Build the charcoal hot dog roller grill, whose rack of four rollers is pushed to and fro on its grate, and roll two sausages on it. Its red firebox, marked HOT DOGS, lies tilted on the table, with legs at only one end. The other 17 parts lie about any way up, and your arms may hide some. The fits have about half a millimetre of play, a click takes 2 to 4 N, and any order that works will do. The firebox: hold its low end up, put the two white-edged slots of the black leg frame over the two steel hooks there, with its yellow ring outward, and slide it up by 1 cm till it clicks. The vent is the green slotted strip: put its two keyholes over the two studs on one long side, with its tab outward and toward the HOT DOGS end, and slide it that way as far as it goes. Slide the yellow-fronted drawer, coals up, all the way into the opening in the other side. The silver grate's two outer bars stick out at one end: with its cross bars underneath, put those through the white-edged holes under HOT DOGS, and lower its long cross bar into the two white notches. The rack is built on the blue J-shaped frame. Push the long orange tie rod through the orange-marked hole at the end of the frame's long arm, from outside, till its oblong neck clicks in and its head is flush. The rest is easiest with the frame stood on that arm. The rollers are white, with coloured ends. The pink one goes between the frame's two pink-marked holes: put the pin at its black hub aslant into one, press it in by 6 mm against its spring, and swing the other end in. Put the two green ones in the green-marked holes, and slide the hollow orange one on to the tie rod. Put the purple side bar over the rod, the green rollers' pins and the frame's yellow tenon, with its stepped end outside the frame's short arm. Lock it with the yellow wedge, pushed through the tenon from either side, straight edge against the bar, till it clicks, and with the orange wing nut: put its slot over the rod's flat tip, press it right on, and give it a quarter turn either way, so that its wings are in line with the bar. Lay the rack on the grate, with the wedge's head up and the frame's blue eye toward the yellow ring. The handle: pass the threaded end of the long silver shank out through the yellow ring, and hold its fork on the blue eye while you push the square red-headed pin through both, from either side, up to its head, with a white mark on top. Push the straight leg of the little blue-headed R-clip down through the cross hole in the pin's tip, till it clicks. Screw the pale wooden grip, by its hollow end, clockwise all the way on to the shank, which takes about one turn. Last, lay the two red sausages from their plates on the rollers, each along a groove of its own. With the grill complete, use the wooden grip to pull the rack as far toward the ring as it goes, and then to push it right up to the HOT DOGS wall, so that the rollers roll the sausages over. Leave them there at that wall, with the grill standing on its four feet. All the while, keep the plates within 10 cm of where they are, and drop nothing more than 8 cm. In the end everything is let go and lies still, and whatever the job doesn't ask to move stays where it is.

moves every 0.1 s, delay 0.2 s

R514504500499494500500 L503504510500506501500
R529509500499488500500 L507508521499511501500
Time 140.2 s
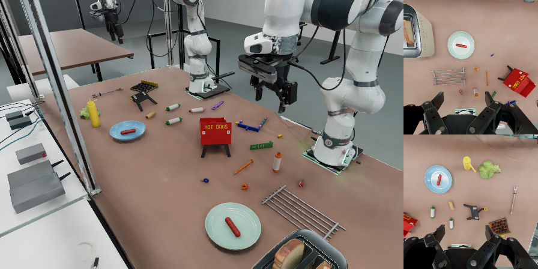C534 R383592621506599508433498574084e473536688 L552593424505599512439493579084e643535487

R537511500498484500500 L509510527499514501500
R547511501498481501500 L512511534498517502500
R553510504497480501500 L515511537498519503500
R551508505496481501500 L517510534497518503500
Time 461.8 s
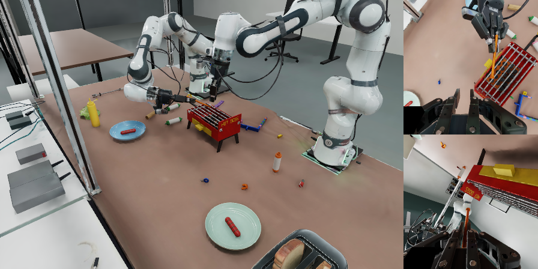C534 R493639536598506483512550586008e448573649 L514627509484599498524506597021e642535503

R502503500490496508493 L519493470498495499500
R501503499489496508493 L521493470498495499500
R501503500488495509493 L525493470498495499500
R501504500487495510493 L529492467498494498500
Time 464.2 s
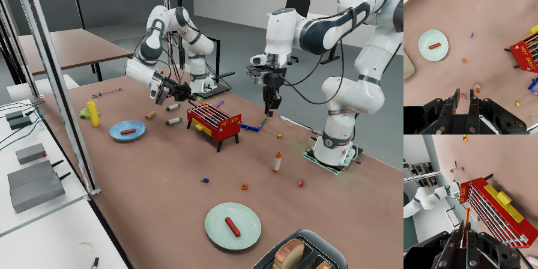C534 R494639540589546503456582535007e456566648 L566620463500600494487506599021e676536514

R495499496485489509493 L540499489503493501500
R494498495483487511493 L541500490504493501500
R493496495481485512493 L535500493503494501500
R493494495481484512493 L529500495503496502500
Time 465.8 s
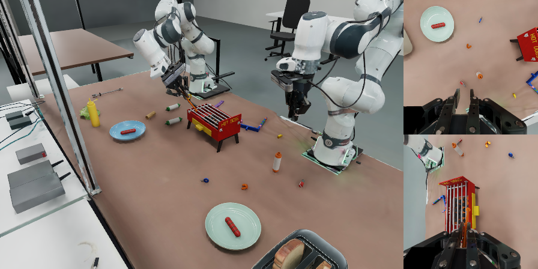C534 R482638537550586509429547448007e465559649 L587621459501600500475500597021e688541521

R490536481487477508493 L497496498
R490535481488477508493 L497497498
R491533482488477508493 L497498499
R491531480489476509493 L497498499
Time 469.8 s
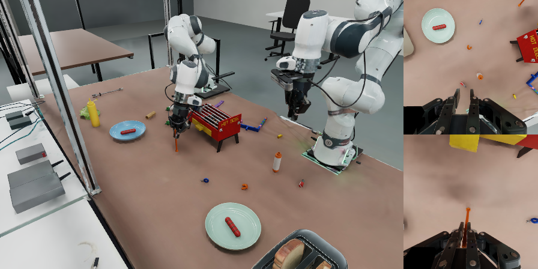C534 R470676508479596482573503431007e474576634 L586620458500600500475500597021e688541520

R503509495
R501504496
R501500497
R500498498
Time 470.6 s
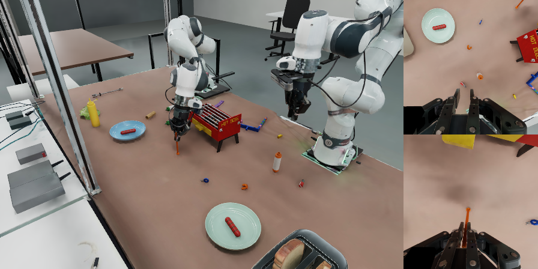C534 R471679506481596481573501432007e474578633 L586620458500600500475500597021e688541520

hold
R501502500501496500493
R501504500500492501493
R501504500500493500493
R501503500500495500493
R500502502
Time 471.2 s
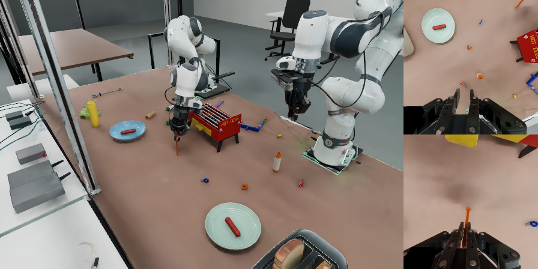C534 R470679506481596481576502435007e474578633 L586620458500600500475500597021e688541520

hold
hold
hold
hold
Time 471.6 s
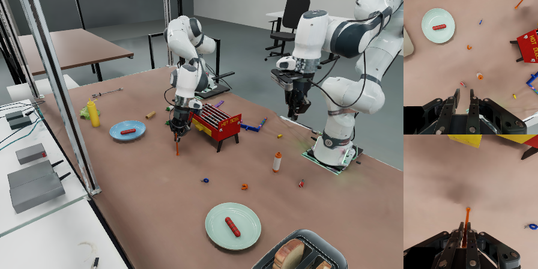C534 R471680506481596481578503437007e473578632 L586620458500600500475500597021e688541520

hold
R500500502
R501500502
R502501502
R502501503
R503501503
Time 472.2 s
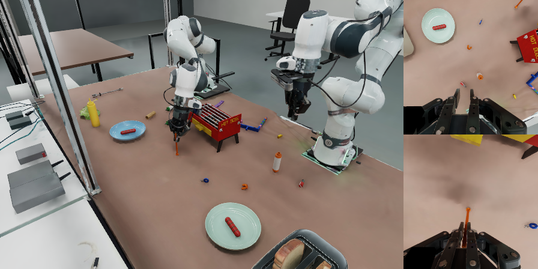C534 R470680506481596480578502437007e473578632 L586620458500600500475500597021e688541520

R502501503
R502501503
R502501503
R502501503
R502501503
R502501503
R501501502
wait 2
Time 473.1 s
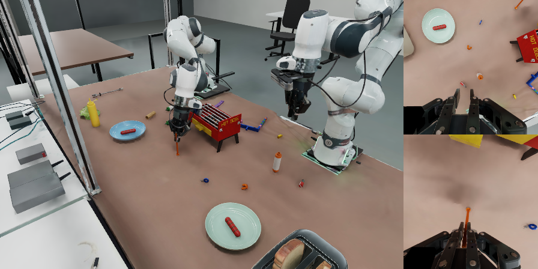C534 R471680506482596480578502437007e473578633 L586620458500600500475500597021e688541520

hold
R500501501
R500503501
R500503501
R500502501
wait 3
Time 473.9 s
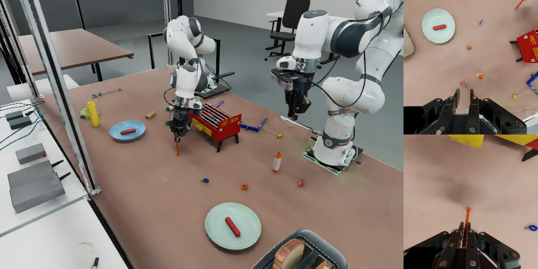C534 R471681506482596480578502438007e473578633 L586620458500600500475500597021e688541520

R499502500
R499504500
R499504500
R499503499
R499502499
R499501499
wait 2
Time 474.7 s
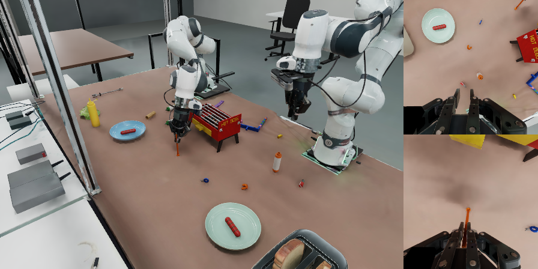C534 R471681507482596481578502438007e472578633 L586620458500600500475500597021e688541520

hold
hold
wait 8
R499501499500500500517
R500501499500500500517
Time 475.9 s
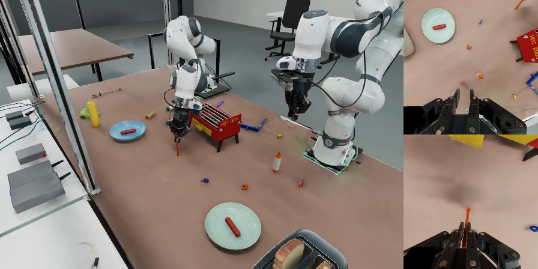C534 R471682507482596480578502437007e472578633 L586620458500600500475500597021e688541520

R500501499500500500517
R500500499500500500507
hold
R500498499
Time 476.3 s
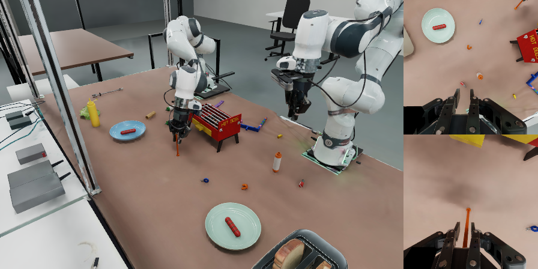C534 R470682507482596480578502437024e472579632 L586620458500600500475500597021e688541520

R500498499
R500498499
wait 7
R502498501
R502496501
R503493502
R503489503
R504482505
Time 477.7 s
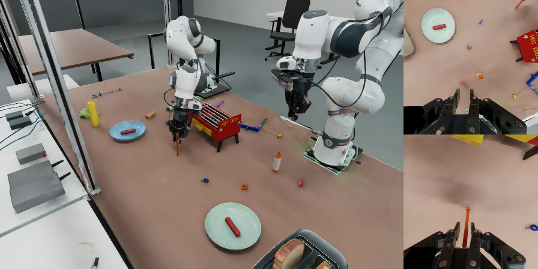C534 R470682506482596480578502437024e472579632 L586620458500600500475500597021e688541520

R505475508
R506468511
R507464515
R507468517
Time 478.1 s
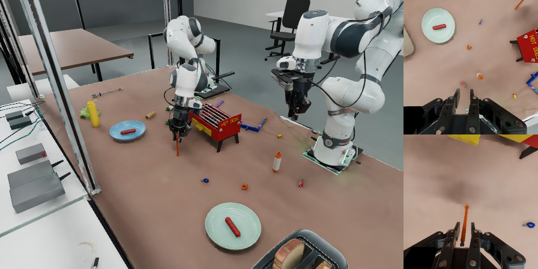C534 R471678505482596479578501437024e473578633 L586620458500600500475500597021e688541520

R507474519
R506485519503501498500
R505493519503501498500
R504497518503501497500
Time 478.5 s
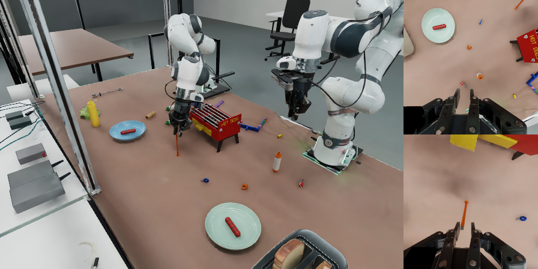C534 R472670504480595478578502438024e474574634 L586620458500600500475500597021e688541520

R504498518503501497500
R504497517503501497500
R504497516503501497500
R505497516503501497500
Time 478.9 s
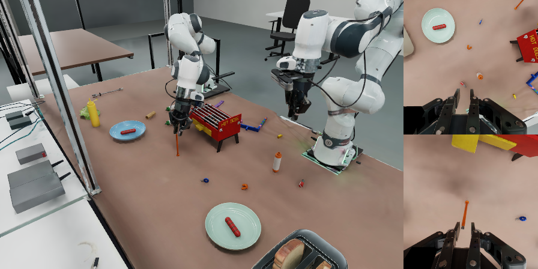C534 R472669505479595478578502438024e474573635 L586620458500600500475500597021e688541520

R505497516503501497500
R505497516503501497500
R505497516503501497500
R505496516503501497500
R504496515502501498500
R502496512
R502498509
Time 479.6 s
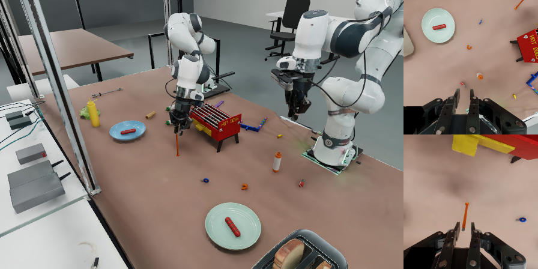C534 R473669506481596479578502437024e474573635 L586620458500600500475500597021e688541520

R502499507
R502500506
R502500505
R501499505
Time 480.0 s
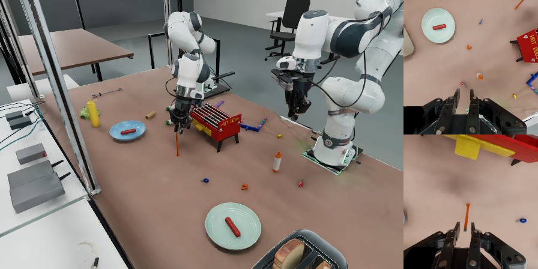C534 R473669508480596480578502437024e474571636 L586620458500600500475500597021e688541520

R501499505
R501499505
R502499505
R502499505
R502499504
R502498504
R501499503
R501499502
hold
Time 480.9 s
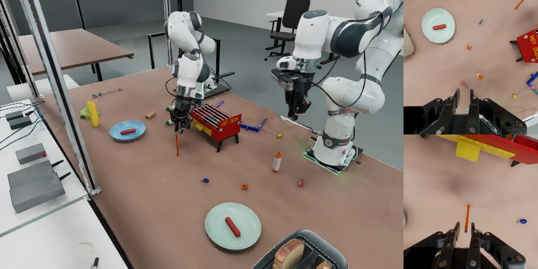C534 R473669509481596480578502437024e474571637 L586620458500600500475500597021e688541520

hold
hold
R500489500 L494486507500503500500
R500478500 L488472514500504500500
R500469500 L479469525501507500517
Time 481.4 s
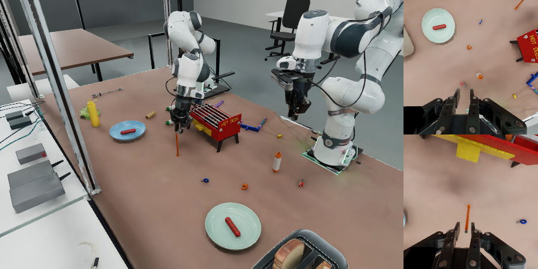C534 R473668509481596480577502437024e474570637 L586620458500600500475500597021e688541520

R499464501 L474470534501509499517
R499467500 L474478536502509499516
R498469499 L473486541502509498500
R498471498 L473492543503508498500
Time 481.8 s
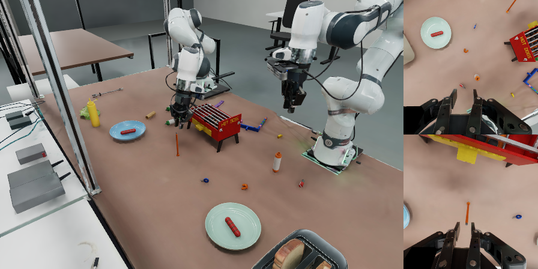C534 R473660509481596479576501435024e474567639 L581614464498600498482502598036e690541519

R498471497502497500500 L471495545504508497500
R498479496501497500500 L477497534504506497500
R498480495501497500500 L477498536504506496500
R498481495 L476498539504506496500
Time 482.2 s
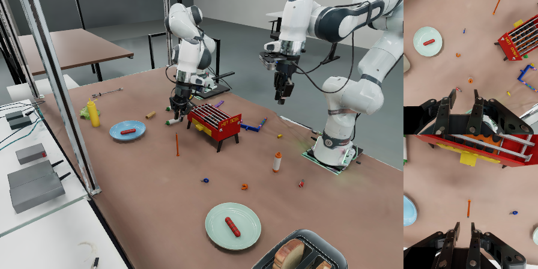C534 R473652510481596480576502435024e475564641 L575611475497600497492503600038e690541519

R498478496501497500500 L474498546504508497500
R498482496 L478498537504506497500
R498484496 L480498539504506497500
R498486496 L480498542504506497500
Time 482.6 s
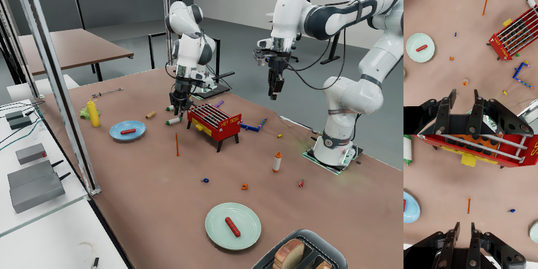C534 R474646510481596480576502435024e475563642 L571611485498600497500503600038e689540517

R498487496 L479498548504507497500
R498490495 L482498540504505497500
R497493495 L484498542503506497500
R497496495 L485499544504506497500
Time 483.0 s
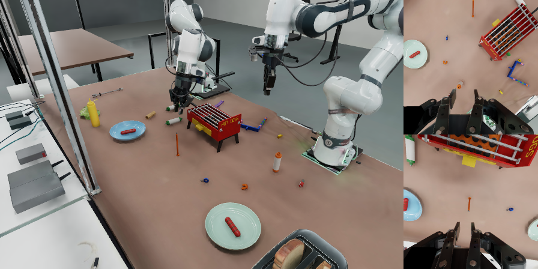C534 R474642510480596480576502435024e476562643 L567611496497600497508503600038e688540516

R497498495 L485499551504507497500
R498498496 L486499541504505497500
R498498495 L488499543503506496500
R498498495 L489499546504506496500
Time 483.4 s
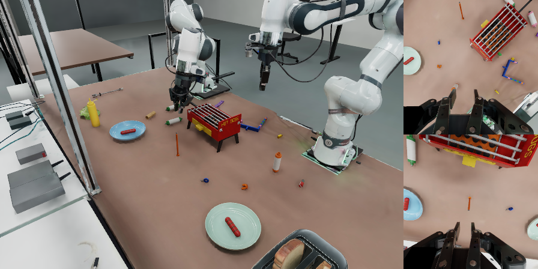C534 R474641510480596480576502435024e476561643 L565611507497600497515503599038e687539516

R498499495 L489500553504507496500
R499500495 L491500543504505496500
R499500495 L493500545504506496500
R499501495 L495500547504506496500
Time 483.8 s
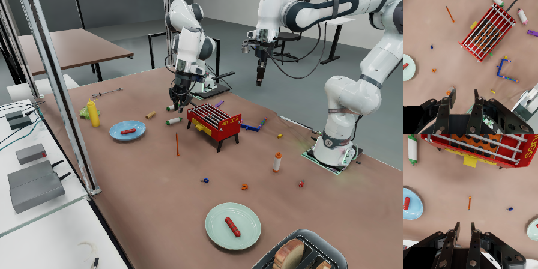C534 R473641510480596480577502436024e476561643 L564611518497600497522504597038e686539515

R500502495 L496500553504507496500
R500503496 L496500543504505496500
R501504496 L498500545504505496500
R501505496 L500500547504506496500
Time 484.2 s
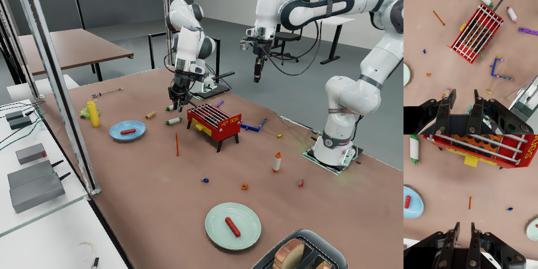C534 R473640510480596480578503437024e476561643 L565611529497600497529504595038e685539515

R501505496 L502500554504507496500
R501504496 L500500544503505496500
R501504496 L503500546503505496500
R501504496 L504501547504506496500
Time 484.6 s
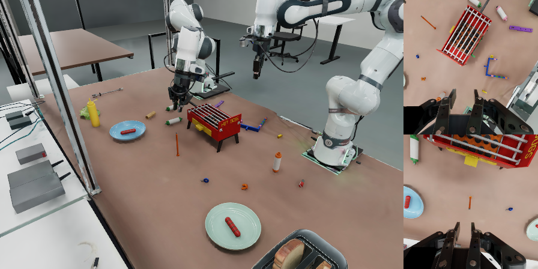C534 R473640510481596480578503437024e476561643 L566611540497600497536504593038e685538515

R501504496 L507501553504507496500
R501504496 L505501543504505496500
R501504496 L505504545504505496500
R501503496 L505508547504505496500
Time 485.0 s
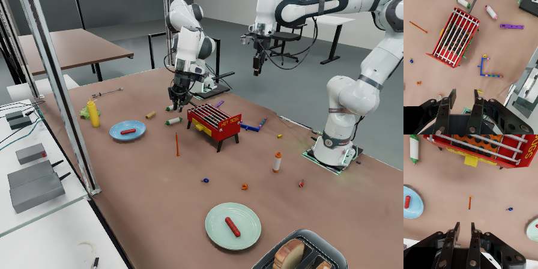C534 R473640510481596480578503437024e476562643 L569611550497600497542504590038e685538515

R501501497 L504509544504505496500
R501500498 L501520543504504496500
R501499499 L497529540504503495500
R502498500 L495529534504502495500
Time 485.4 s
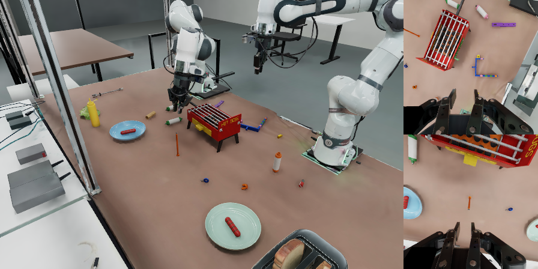C534 R473641509481596480578502437024e476563642 L572613560496600497548505588038e684538515

R501498500 L493538527504501495500
L491544521504500495500
L490550517504499496500
L493539513503499496500
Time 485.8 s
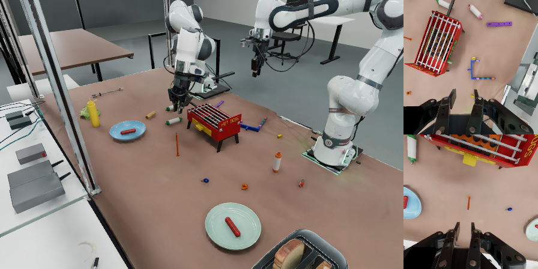C534 R473641509482596480578502437024e476563642 L571621567497600497551504586038e680537515

L494540511502498496500
L494541510502498497500
L493547510502499497500
L494538507501499497500
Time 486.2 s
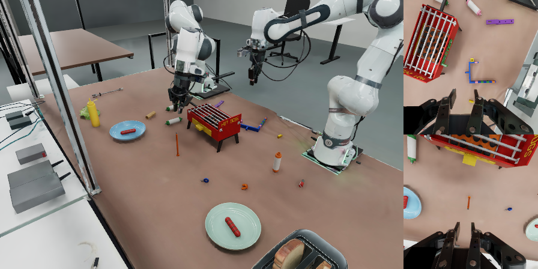C534 R473641509482596480578502437024e476563642 L570633570498600499551502586038e674536515

L495541505501499497500
L495542504501499497500
L496548504
L497539504
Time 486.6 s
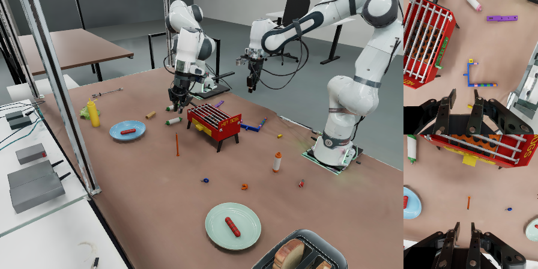C534 R473641509482596480578502437024e476563642 L569644571498600500551501586038e668535515

L499541503501499497500
L500542503
L501547501
L504551500501498498500
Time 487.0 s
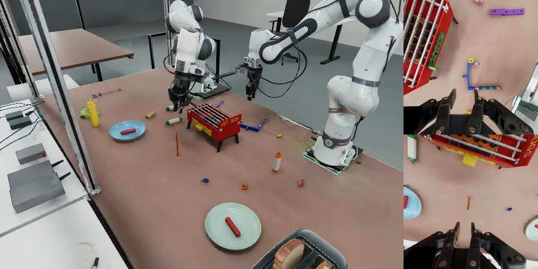C534 R473641509482596480578502437024e476563642 L569655570498600499551501586038e661534515

L505550500501498497500
L506544501501499497500
L504531503502499497500
L503525504502499497500
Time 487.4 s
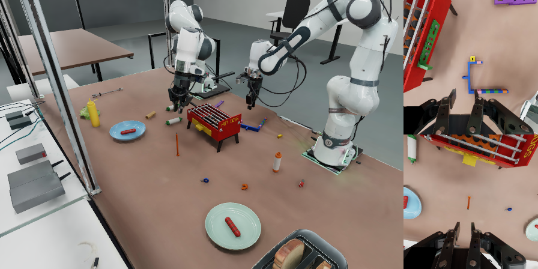C534 R473641509482596480578502437024e476563642 L571668568498600498551503586038e654534515

L502521503502498498500
L502520502501498498500
L503519503501498498500
L503517503502498498500
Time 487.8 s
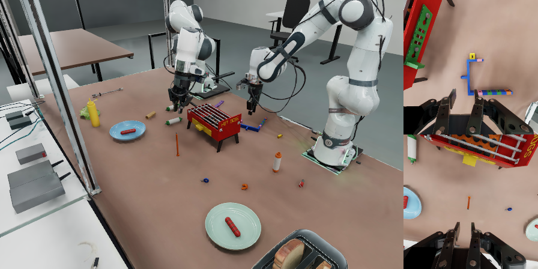C534 R473641509482596480578502437024e476563642 L572675568498600499551502586038e648535514

L501513505502498498500
L501512504502499498500
L501512503501499498500
L501513503502498498500
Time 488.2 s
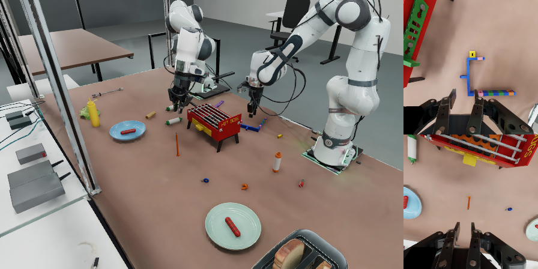C534 R473641509482596480578502437024e476563642 L573679567498600499551502586038e645535513

L502513503502498498500
L501511503502498498500
L500509504502498498500
L499506504501498498500
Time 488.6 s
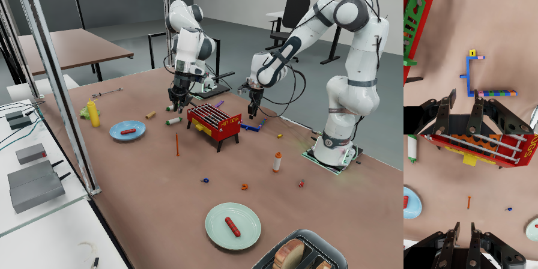C534 R473641509481596480578502437024e476563642 L574681567498600499551502586038e643536513

L498505504501498498500
L498505504501498498500
L498505505502498498500
L499505505502498497500
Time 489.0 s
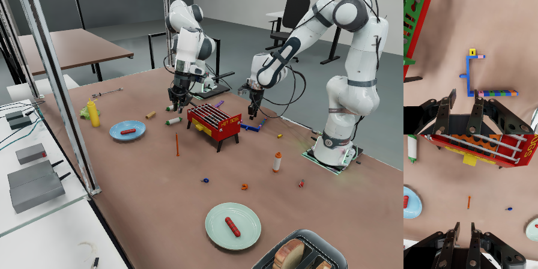C534 R473641509481596480578502437024e476563642 L574682566498600499551502586038e642536513

L499505505502498497500
L499505505502498497500
L498504505502498497500
L498504505502498498500
L498503505502498498500
L498502506
L498502506
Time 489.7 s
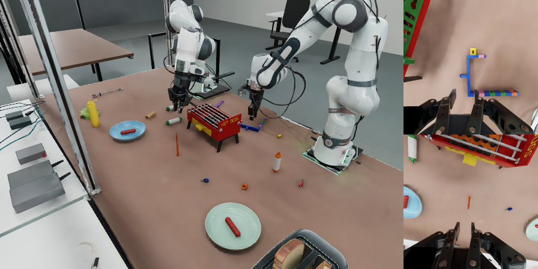C534 R473641509481596480578502437024e476563642 L574682566499600499551502586038e642536513

L498502506
L498502506
L498502506
L498502506
L499501506
L499500506
L498500505
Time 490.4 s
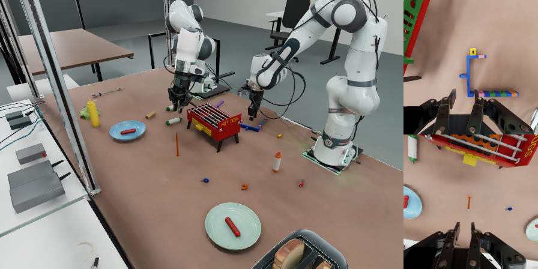C534 R473641509481596480578502437024e476563642 L574683566499600500550501587038e641536513

L499499503
L499499502
L499499502
L499498502
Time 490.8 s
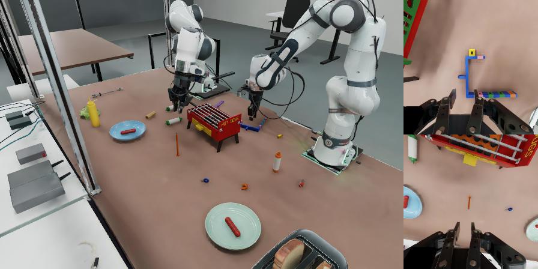C534 R473641509481596480578502437024e476563642 L574683567500600500549500587038e639536512

L499508502
L499518502
L500527502
L501532502
L502527502
